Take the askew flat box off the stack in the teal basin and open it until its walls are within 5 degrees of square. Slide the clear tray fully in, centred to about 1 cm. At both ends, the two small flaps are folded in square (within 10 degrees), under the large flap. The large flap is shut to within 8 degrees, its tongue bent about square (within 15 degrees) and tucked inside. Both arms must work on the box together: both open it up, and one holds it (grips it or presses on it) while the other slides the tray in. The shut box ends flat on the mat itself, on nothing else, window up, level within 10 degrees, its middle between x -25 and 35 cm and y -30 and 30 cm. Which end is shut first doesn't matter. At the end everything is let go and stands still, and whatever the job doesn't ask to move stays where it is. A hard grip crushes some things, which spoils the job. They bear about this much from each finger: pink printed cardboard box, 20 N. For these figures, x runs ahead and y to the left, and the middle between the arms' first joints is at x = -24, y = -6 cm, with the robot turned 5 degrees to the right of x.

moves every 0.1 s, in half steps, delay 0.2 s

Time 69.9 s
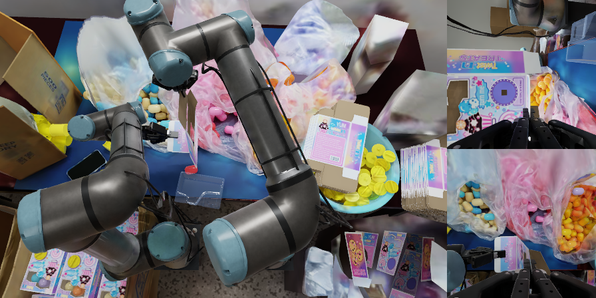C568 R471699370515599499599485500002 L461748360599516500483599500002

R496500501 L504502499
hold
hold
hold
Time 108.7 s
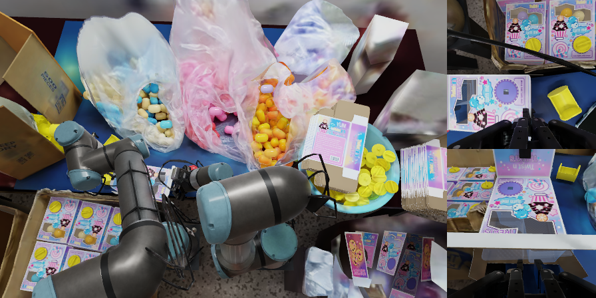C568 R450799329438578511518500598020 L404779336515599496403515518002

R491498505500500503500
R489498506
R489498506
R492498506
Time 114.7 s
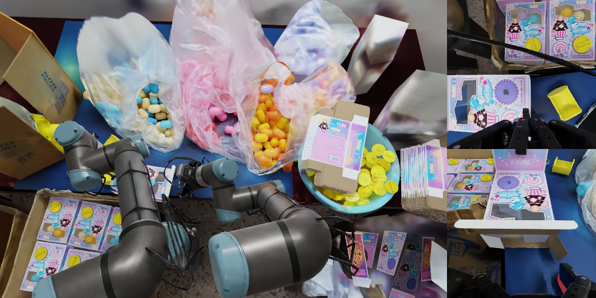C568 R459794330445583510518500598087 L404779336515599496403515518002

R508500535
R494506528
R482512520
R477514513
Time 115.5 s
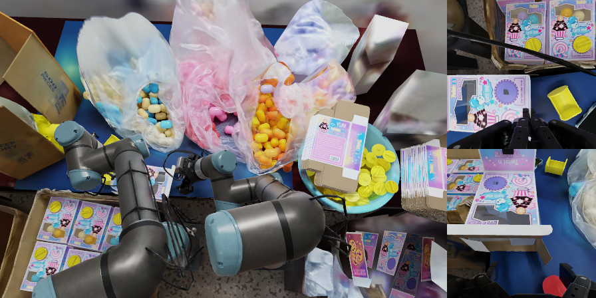C568 R457796337445583510518500598087 L404779336515599496403515518002

R482512484
R487510475
R490508469
R493508467
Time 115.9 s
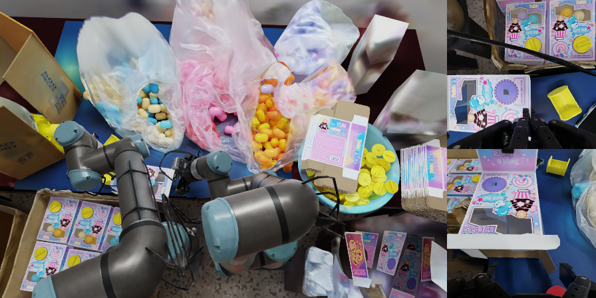C568 R454797336445583510518500598087 L404779336515599496403515518002

R495508468
R496508470
R497506471
R498506476
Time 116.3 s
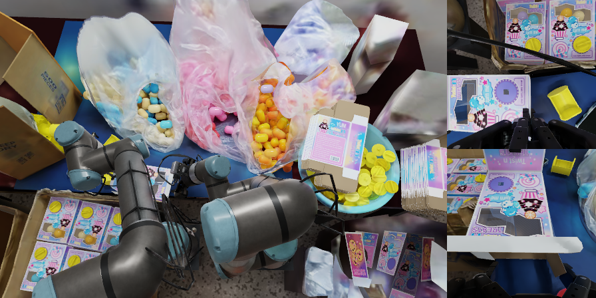C568 R453798332445583510518500598087 L404779336515599496403515518002

R499506477
R499504480
R499504480
R499504486
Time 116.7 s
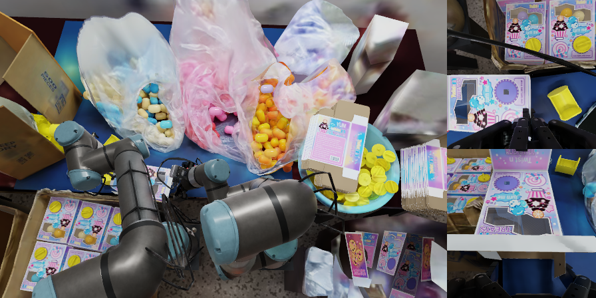C568 R452799330445583510518500598087 L404779336515599496403515518002

R499504486499500498476
R498502488500500500476
R498502488500500500476
R497502490
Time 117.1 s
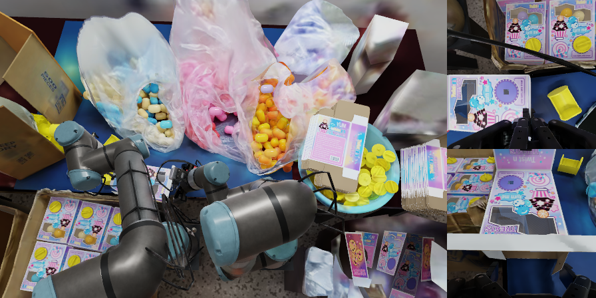C568 R452799328445583510518500598087 L404779336515599496403515518002

R497502490500500500486
R498502491
R498502494
R496502495
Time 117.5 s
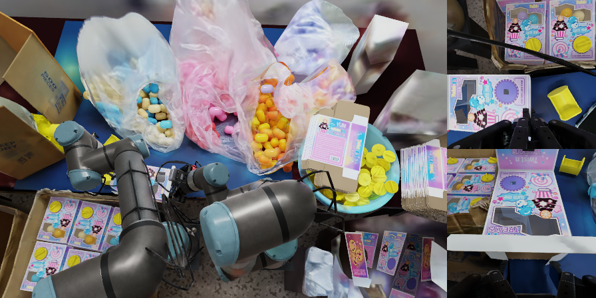C568 R451799327445583510518499598064 L404779336515599496403515518002

R496502498
R494502499
R496502501
R494500502
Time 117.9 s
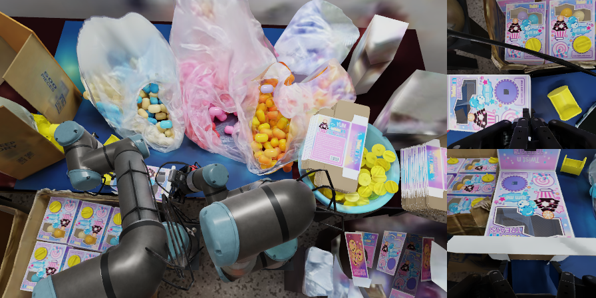C568 R451799327445583510518500598064 L404779336515599496403515518002

R494500502
R493500504
R493500504
R494500502
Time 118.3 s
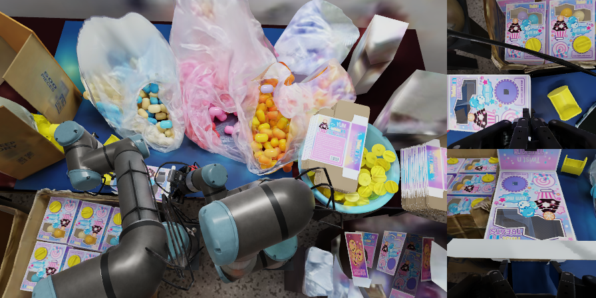C568 R450799327445583510518500598064 L404779336515599496403515518002

R496500501
hold
hold
hold
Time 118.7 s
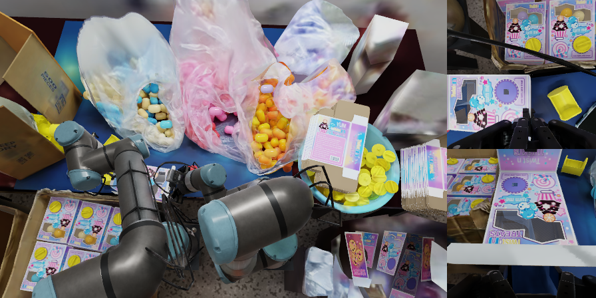C568 R449799327445583510518500598064 L404779336515599496403515518002

hold
hold
R511496501497502500470
R524492501494504502470
R534488500493506504470
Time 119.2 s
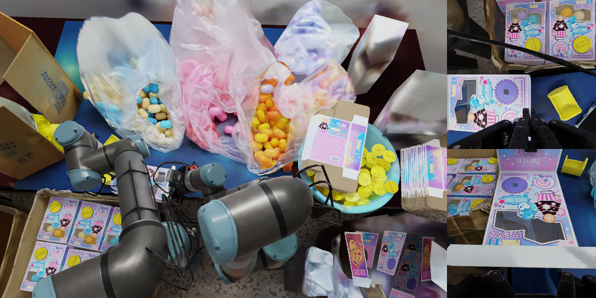C568 R449799327445583510518500598064 L404779336515599496403515518002

R541486500491508505490
R544486497491508505481
R547486497490508503500
R547486497488508505500
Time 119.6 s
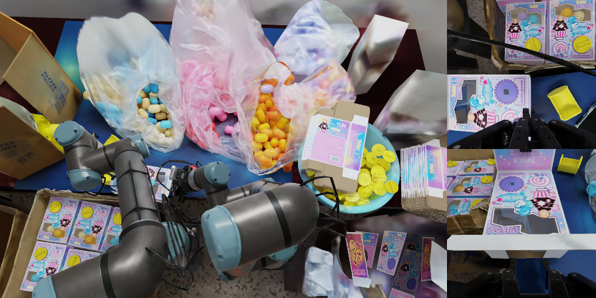C568 R453798327444582509520503598034 L404779336515599496403515518002

R543488498490508503500
R542484497488508505500
R540482498487510506500
R540478498484512508500
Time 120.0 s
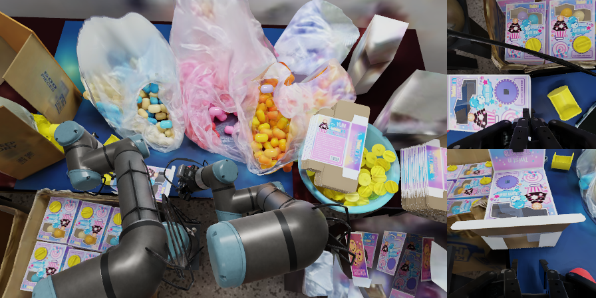C568 R459796327443582508524507597034 L404779336515599496403515518002

R541476500484514508500
R540478498484514508500
R534472500479516512500
R528468503475520513500
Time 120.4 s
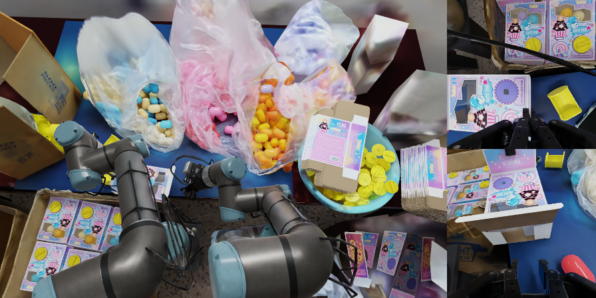C568 R464793327441581505528514595034 L404779336515599496403515518002

R521464503473522514500
R519458508470524514500 L504500499
R516456507469526515500 L509500498
R515458509469524515500 L512500498
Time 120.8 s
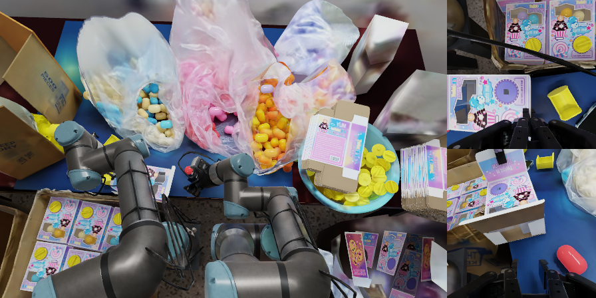C568 R467790328438578502534525590034 L404779336515599496403515518002

R515456509467526517500 L515500496
R515454509464528516500 L517500496
R514458507469526515500 L516500497
R512458508466528515500 L517500496
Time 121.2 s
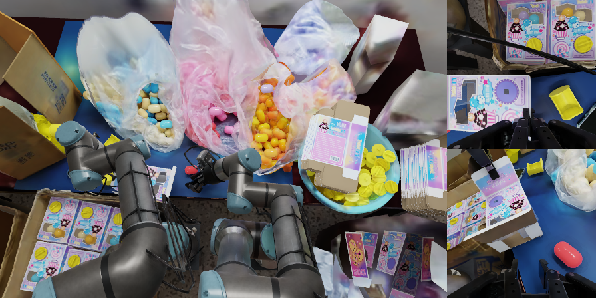C568 R469785328433574498541540582034 L405779335515599496403515518002

R509460508464528516500 L517500496
R508466506469524515500 L515500496
R505466506467526517500 L516500497
R504468507466528518500 L516500497
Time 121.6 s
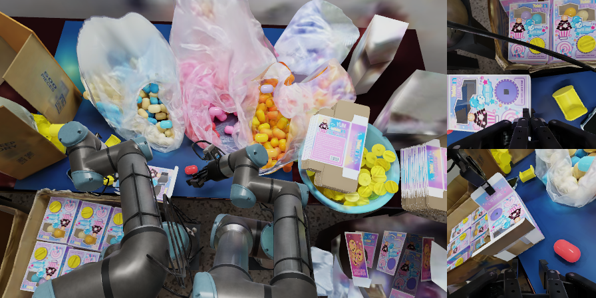C568 R470780329428569496547553570034 L407779335515599496403515518002

R502472506470524514500 L515502496
R499474506466528515500 L512502498
R497474505464528516500 L509502498
R495480504470524514500 L504500499
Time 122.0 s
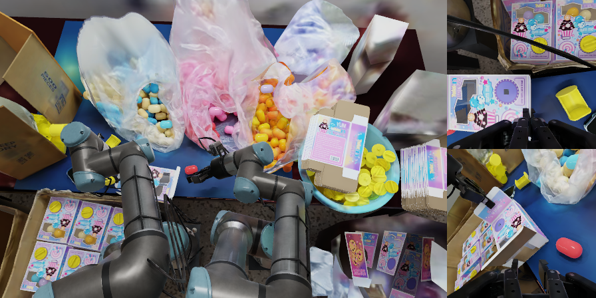C568 R471777330423564495550565557034 L409779335515599496403515518002

R493482504467526517500
R490484503467526517500
R490486503470524514500
R488490502470524514500
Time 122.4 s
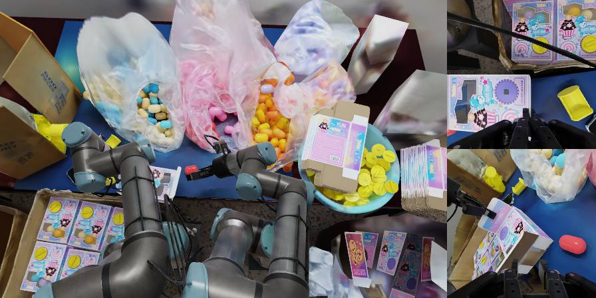C568 R470774330419558495551575542034 L409779335515599496403515518002

R487492500472522513500
R487496500472522513500
R487496500476520512500
R487498500478518511500
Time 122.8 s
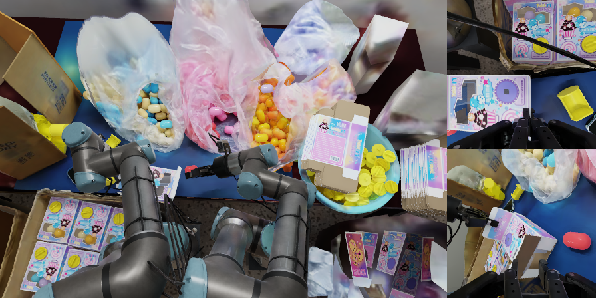C568 R469773331415553496550582528034 L410779335515599496403515518002

R487498500479516509500
R489498499479516509500
R490498500482514510500
R490498500482514510500
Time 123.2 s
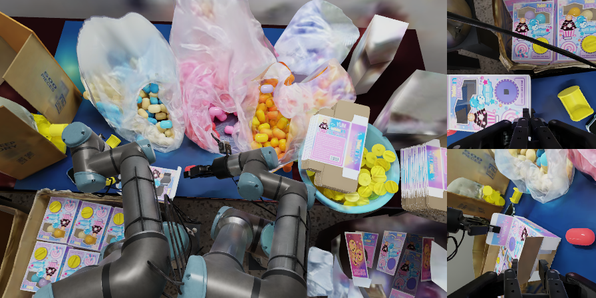C568 R467772331413549498548586517034 L410779335515599496403515518002

R492498499484512508500
R492498499484512508500
R492498499484512508500
R492498499485512507500
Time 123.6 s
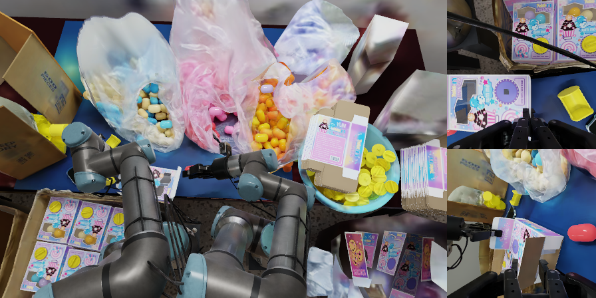C568 R466772331411546499546588508034 L410779335515599496403515518002

R492498499485514507500
R492498499485514507500
R490498500485514507500
R492498499487512506500
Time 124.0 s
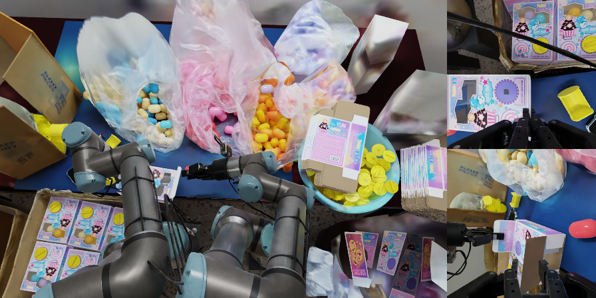C568 R465772331410544501544590500034 L410779335515599496403515518002

R494500499491508505500
R497500500493504504500
hold
hold
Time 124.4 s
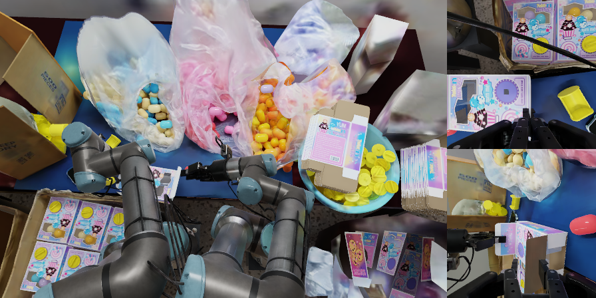C568 R464772331409542502542591494034 L410779335515599496403515518002

hold
hold
hold
hold
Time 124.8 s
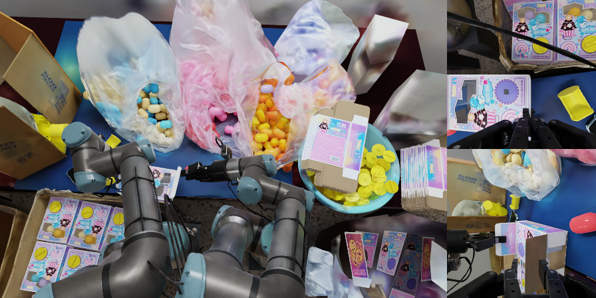C568 R464772331409541502541591492034 L410779335515599496403515518002

hold
R488504502500500497500
R477508501
R473510499501500494500
R465514498
R462516498499500493500
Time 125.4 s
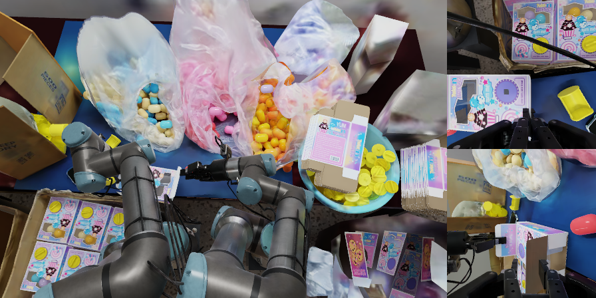C568 R463772331409542502542591492034 L410779335515599496403515518002

R465514498499500493500
R472512497499500496467 L500500500500500500528
R482508497499500496467 L500500500500500500528
R489504496499500498467 L500500500500500500528
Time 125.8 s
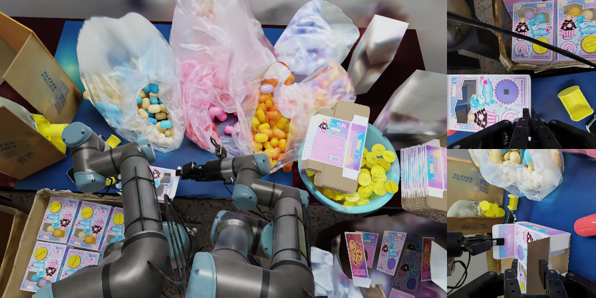C568 R459774331410544502544589492034 L410779335515599496403515518002

R495502497 L500500500500500500528
R497502497500500500477 L500500500500500500517
R497502497500500500492
R499504496
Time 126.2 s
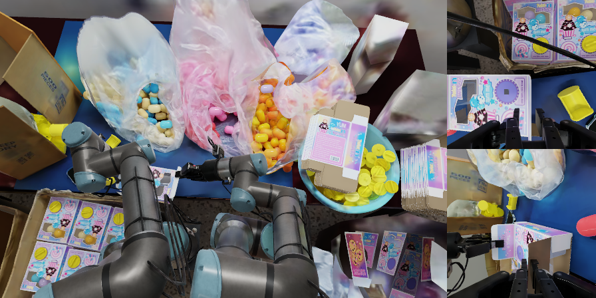C568 R458774332411545503544589492002 L410779335515599496403515518030

R499504496
R499504496
R500504497
R500504497
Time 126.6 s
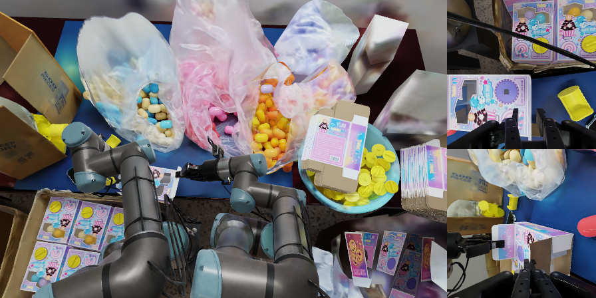C568 R458774332411545503544589492002 L410779335515599496403515518030

R502504496
R502504496
R502504496 L497490500500498500540
R502504496 L496478501499498498540
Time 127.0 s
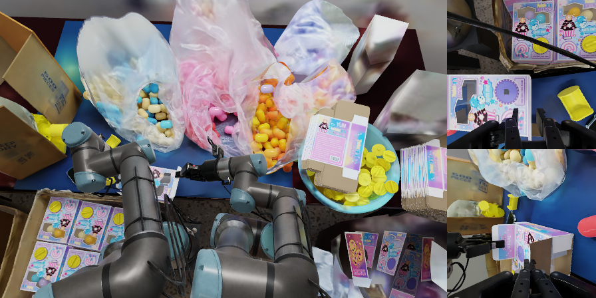C568 R457774332411545503544589492002 L410779335515599496403515518030

R502504496 L493466501499498498540
R500504497 L491456502499498498540
R500504497 L491452502500498500540
R500504497 L488450502500498500532
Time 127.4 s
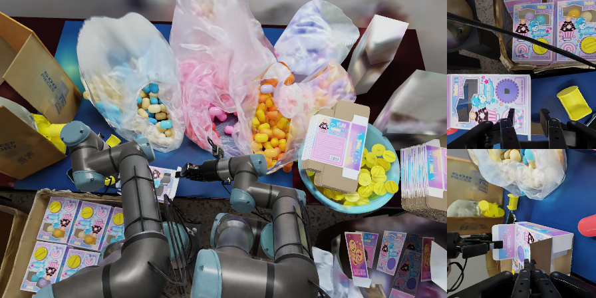C568 R457774331410544503544589492002 L409776335515599495403516517056

R500504497 L491454502500498500518
R502504496 L481464502496488498518
R502504496 L471474503492480496510
R502504496 L467484504488474495500
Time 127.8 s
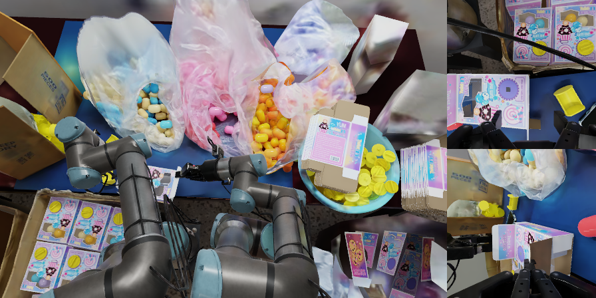C568 R457774332411545503544589492002 L408771335515599495403516516086

R502504496 L461494503485468494500
R502504496 L458502503484466493500
R502504496 L456506503484462493500
R503504497 L454510504484462493500
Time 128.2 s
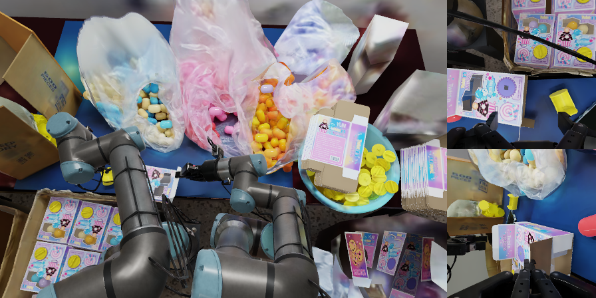C568 R457774331410544503544589492002 L404769335518598492402519504088

R502504499 L454512504481460492500
R502504499 L454512504481460492500
R502504499 L454514504481458492500
R502504499 L454514504481458492500
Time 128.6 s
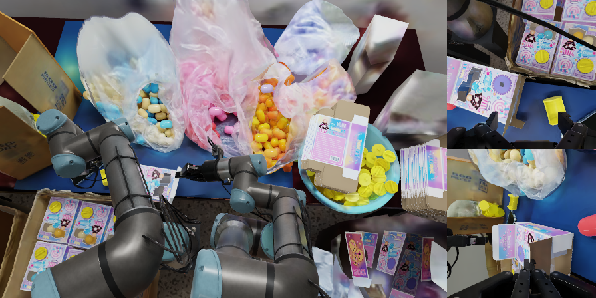C568 R457774331410544503544589492002 L399770336523597488403521487088

R502504496 L458514503481460492500
R502502496 L460518502480456491500
R502504496 L460522499477452491500
R502504496 L470518499481462492500
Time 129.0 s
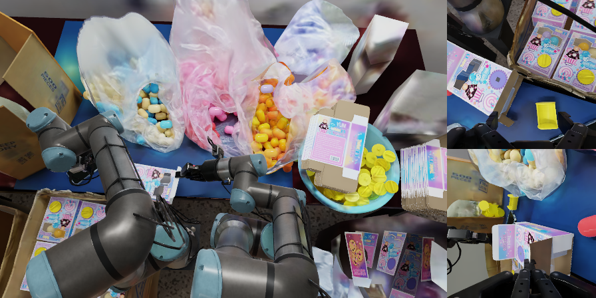C568 R457774331410544503544589492002 L393772336528595485407522469088

R502504499 L473522496481458492500
R502504499 L478524495478454492500
R502504499 L482530494477450491500
R502504499 L487536490474444490500
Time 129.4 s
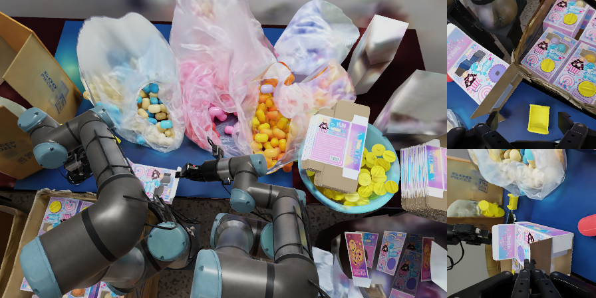C568 R457774331410544503544589492002 L390775336534592482415522452088

R502504496 L494540487474444490500
R502502496 L501542486474442490500
R502502496 L503534487478454492500
R502502496 L507534486480456491500
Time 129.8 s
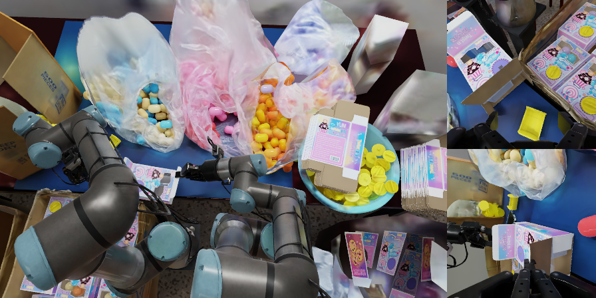C568 R457774331410545503544589492002 L388779335542589481429519432088

R502504499 L510534487480456491500
L510530487482462491500
L513530487481462492500
L514530489482464494500
